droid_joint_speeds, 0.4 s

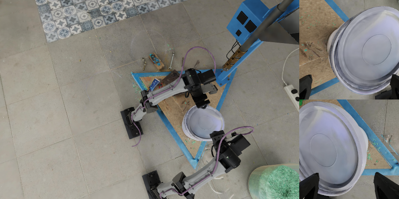R joints 18 118 142 -93 -15 22, 394 -57 304, 26 35 -90, 3 -93 -36, 64. L joints -1 113 137 -95 23 -4, 395 159 316, 29 -39 -87, -8 -92 39, 90. Camera 42 10 1262, 10 26 -96, 94 -35 0

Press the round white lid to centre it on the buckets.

[0.13, 0.01, -0.39, 0.79, 0.40, -0.54, 0.92, 0.00, 0.00, 0.00, 0.00, -0.01, 0.00, 0.00]
